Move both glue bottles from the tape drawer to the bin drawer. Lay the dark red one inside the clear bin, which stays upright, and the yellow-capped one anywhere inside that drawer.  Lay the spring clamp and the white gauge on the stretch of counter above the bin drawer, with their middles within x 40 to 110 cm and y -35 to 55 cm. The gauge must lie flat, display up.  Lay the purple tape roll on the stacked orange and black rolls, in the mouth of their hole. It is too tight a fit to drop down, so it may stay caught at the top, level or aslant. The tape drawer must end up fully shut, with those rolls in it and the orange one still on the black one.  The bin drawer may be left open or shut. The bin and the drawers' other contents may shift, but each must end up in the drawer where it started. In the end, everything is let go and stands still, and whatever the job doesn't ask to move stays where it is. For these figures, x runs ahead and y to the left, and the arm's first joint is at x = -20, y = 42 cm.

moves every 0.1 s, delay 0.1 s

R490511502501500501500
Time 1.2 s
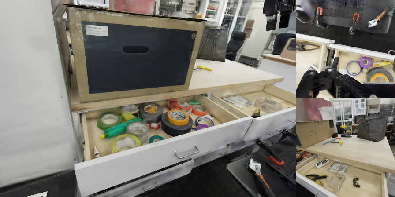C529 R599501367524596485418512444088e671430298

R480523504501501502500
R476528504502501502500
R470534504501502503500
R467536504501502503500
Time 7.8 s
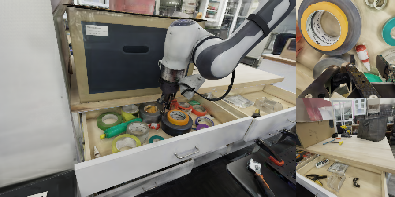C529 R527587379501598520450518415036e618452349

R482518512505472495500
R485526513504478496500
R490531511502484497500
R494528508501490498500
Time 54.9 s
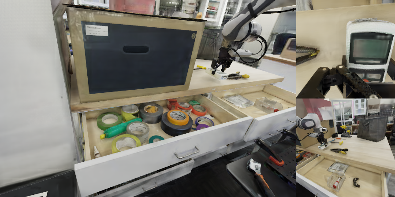C529 R621571474497600510406501467065e644449366

R489508506498499502490
R489506507
R488504507
R488504508
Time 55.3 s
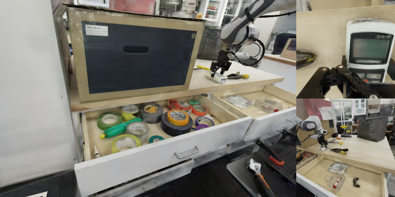C529 R621575474498600508406500467065e643451368

R488504509
R488504509
R489503509
R489501509
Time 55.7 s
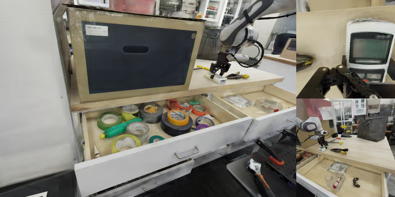C529 R621577474497600508406500467065e643452369

R489501509
R489501508500499502518
R489501508500499502518
R489501508500499502518
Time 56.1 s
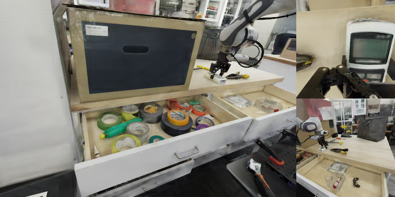C529 R621577474497600508406500467070e643452369

R489501508500499502512
R491502506
R494503503
R497502501
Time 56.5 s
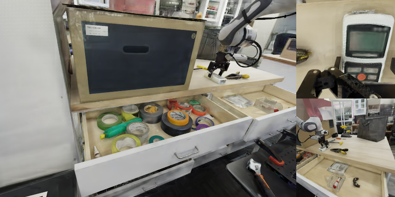C529 R618577476495600509406498466083e643453370

hold
R500499498
R501498497
R501498496
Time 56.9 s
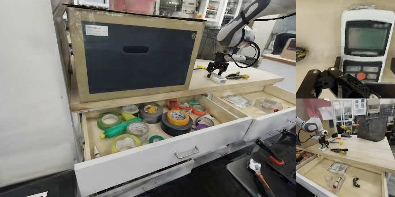C529 R618578477495600509406498466083e642454371

R501498496
R501498497
R501498498
R501497498
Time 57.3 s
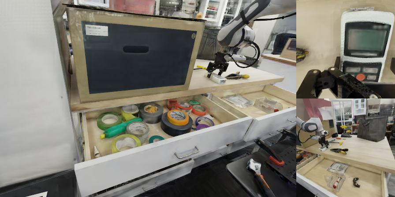C529 R618578476495600508406498466083e642454371

R501497498
R501498498
R501498499
R501498499
R501499499
R501499498
hold
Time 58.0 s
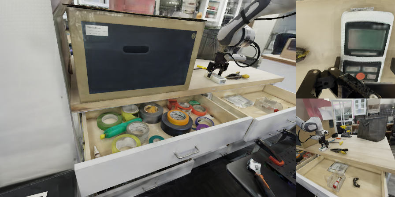C529 R618577476495600508406498466083e642454371

hold
hold
R500501498
hold
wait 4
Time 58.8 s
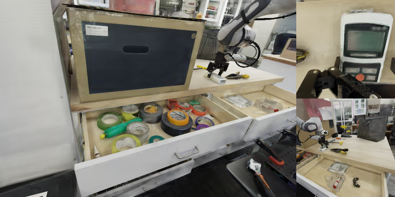C529 R618577476495600508406498466083e642453369

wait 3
R504488498
R508476495
R504470482501499498500
R499469468501497496500
R495474461501496495500
R490483454501497495500
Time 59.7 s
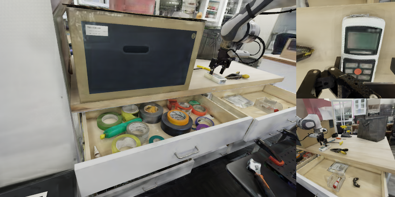C529 R618569471496600509407500463083e644448364

R488489452501497495500
R487494452502498495500
R491496465503499496500
R491498467504499496492
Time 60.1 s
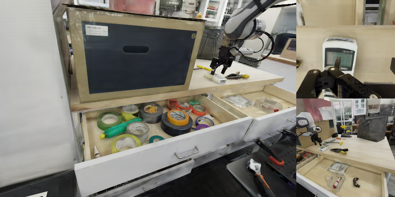C529 R613567457500600508408503460083e645442355

R490500466504498496492
R488501463504498496494
R489500471504499497500
R488502470504499497490
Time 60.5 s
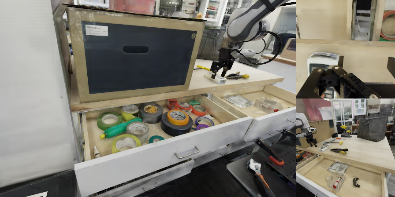C529 R609568445503600508410506458074e645438350

R488503469505499497490
R486506465505498497492
R488504473504499498500
R487505472504498498491
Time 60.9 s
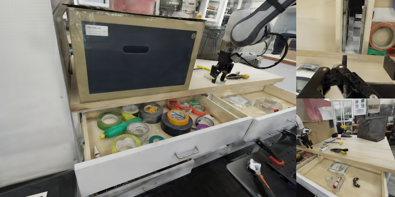C529 R605571434506599509411509456064e646436345

R486506471504498498491
R483509467505498498493
R485506474504499499500
R483507473504499499483
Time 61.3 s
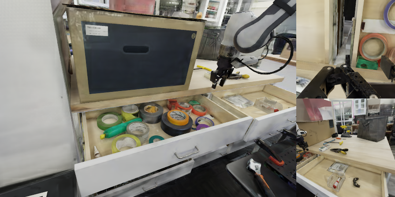C529 R601574424508599511412512454055e646435342

R483508472504498499483
R481510468505498498486
R483508475504498499495
R482509473504498499500
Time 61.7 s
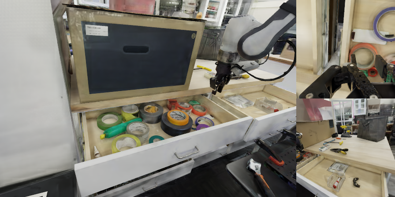C529 R597578414511599512414515452038e645435340

R481509472504498499500
R480511468504498499500
R482508475504498499500
R481510474504498500500
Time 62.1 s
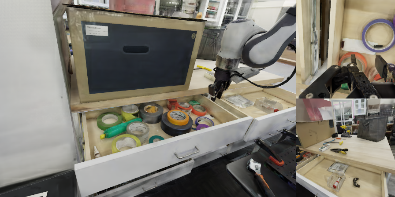C529 R593582403513598513415518450038e643435338

R480511473504498499500
R478514469503498499500
R480512476503499500500
R479514475503498499500
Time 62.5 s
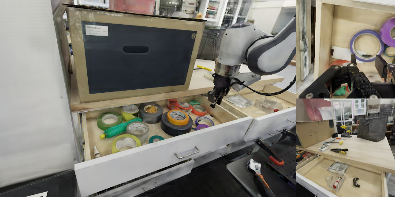C529 R589584393514598515417520448038e641435336

R479517475503498499500
R476520470503497499500
R479517478503498499500
R483526486503498499500
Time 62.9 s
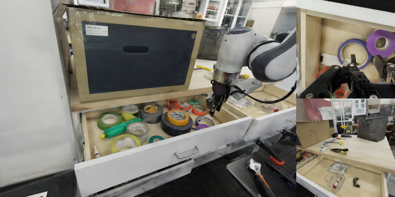C529 R585588383516597516419523446038e638436335

R488532496503498499500
R491531503503498500500
R492532507
R492529511
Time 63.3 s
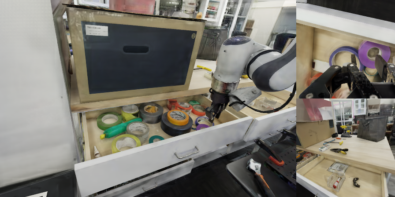C529 R586595380517597517420524445038e632438336

R491526514
R489520513
R489518513
R488516512
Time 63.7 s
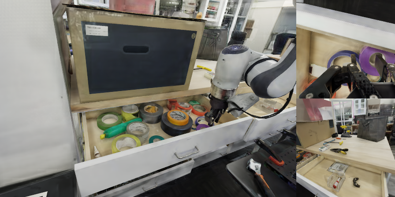C529 R586600381518597517420524445038e628441339

R489515511
R489515511
R489515511
R490515511
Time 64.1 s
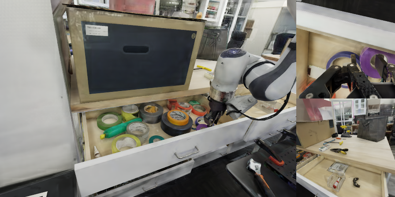C529 R587603382518597517420524445038e626443340

R490515511
R489512510
R489510509
R488508509
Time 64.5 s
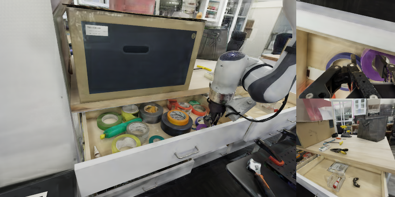C529 R587605382518597517420525445038e624444341

R488506508
R488506508
R489506508
R491506507
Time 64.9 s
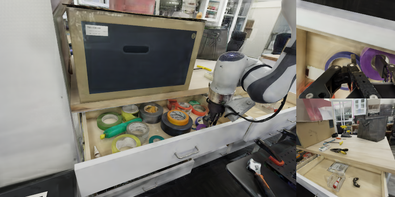C529 R586605383517597518420524445038e623445341

R494505505
R497504503
R499501501
hold
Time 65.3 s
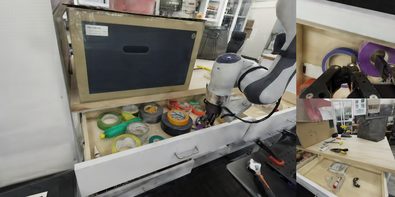C529 R584607384517597519420525445038e622446342

R501498499
R501498499
R501498499
R501498499
R501498499
R501498499
R501498499
R501498499
R501498499
R501498499
R501498499
R501498499
R501498499
R501498499
R501499499
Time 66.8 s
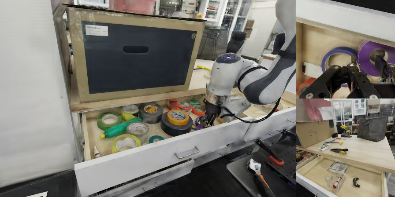C529 R584607384516597520420525445038e621446342

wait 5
R499502501
R498505502
R499507502
R500510502
R501512502
R502515502
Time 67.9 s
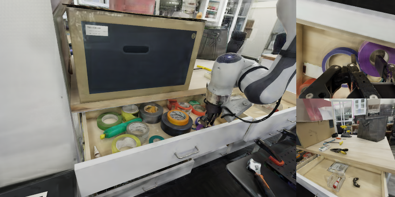C529 R584607384516597519420525445038e622446342

R501514502
R499512502
R498510501
R497509502
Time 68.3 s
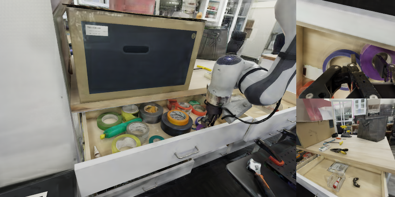C529 R585608384517597519420525445038e621447342

R497508502
R497508502
R497508502
R497506502
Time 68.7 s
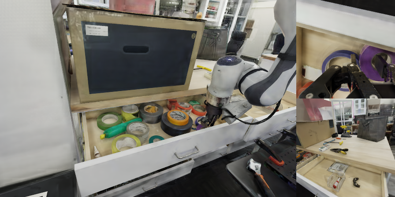C529 R585609384516597519420524445038e620448342

R497504502
R498502502
R498500502
hold
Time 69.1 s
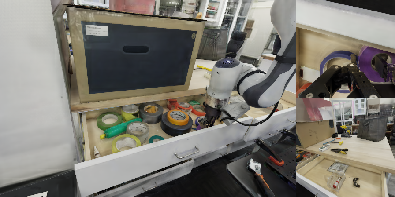C529 R585611385517597519420525445038e619449343

hold
hold
hold
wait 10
R501499499500500500462
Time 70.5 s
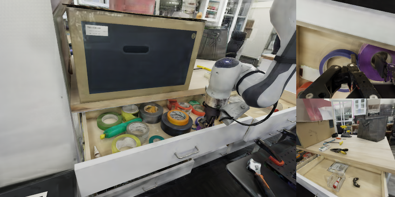C529 R584610385516597519420525445038e619449343

R501499499500500500462
R501499499500500500465
R501499499500500500474
R501499499500500500475
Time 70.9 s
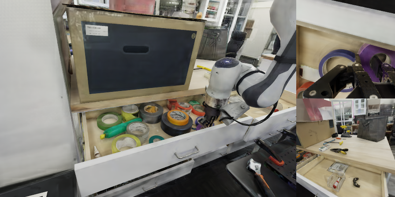C529 R584610385516597520420525445025e619449343

R501499499500500500475
hold
hold
hold
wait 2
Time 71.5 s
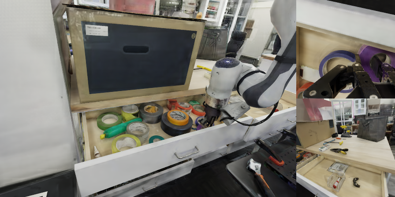C529 R584610385516597519420525445025e620448342

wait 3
R499493499
R499486498
R498474495
R498465493
R504459499498508499490
R510456505497515499490
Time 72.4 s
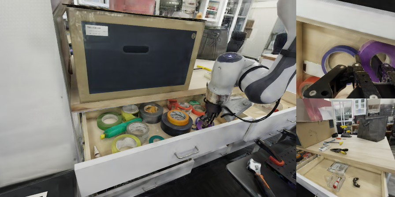C529 R583603385516597521419524447025e624444341

R502455512496521500490
R492456517495523501490
R477464518495523501490
R466471520495522501490
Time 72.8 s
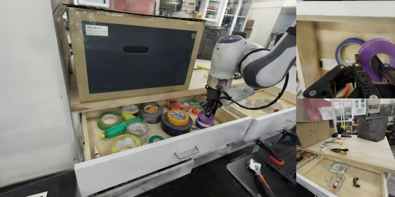C529 R583590389518597515408522467025e632439338

R467483516495517500490
R462495516495517500490
R459504516495518500490
R462510514495517500490
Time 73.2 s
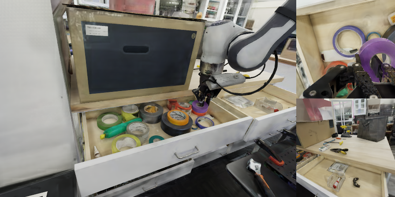C529 R574582395518598511403520483025e633439338

R461517511495517500490
R464520508495516500490
R467520505495514499490
R472521500495510499490
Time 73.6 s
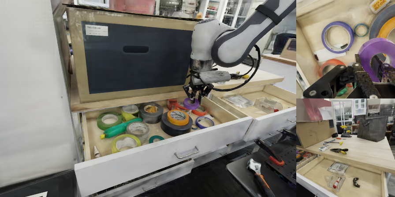C529 R566584398518598507402518497025e627442341

R476521496495507499490
R480520492495504499490
R483519491495503499490
R486515492496502499490
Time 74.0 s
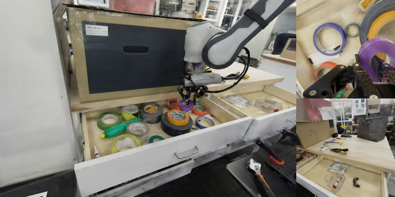C529 R562587398518598506402518501025e623445343

R487515493496502499490
R486514492496502499490
R485515491496502499490
R486515491496502499490
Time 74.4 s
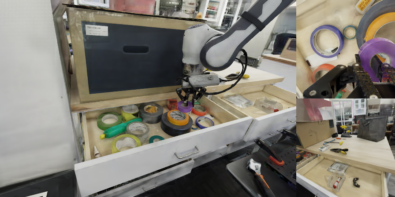C529 R560588397519598506402519501025e622446343

R487514492496502499490
R489513493496502500490
R490511494496501500490
R491510495496501500490
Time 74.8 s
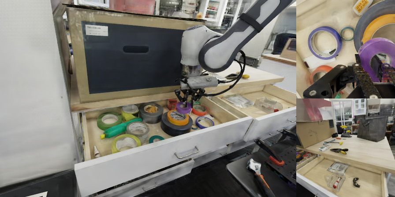C529 R560589397519598506402519501025e621447343

R491510495496501500490
R491510495496501500490
R492510496496501499490
R495508498497500499490
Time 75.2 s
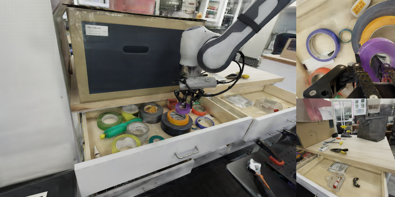C529 R558591395519598504402519503025e620448344

R498504500
hold
R502498501
R502497501
